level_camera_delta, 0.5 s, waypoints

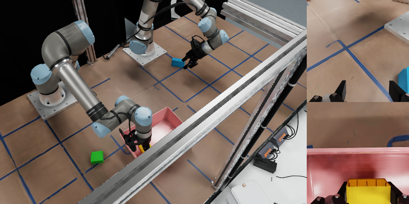R -36 1135 605, -2 100 -1, -57 0 82, 63. L 215 1069 1210, -70 71 -3, -4 0 100, 70. Camera 1172, 1 77 64, 100 -1 0

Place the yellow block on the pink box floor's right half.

R500519503500502500480 L550515589500531501501
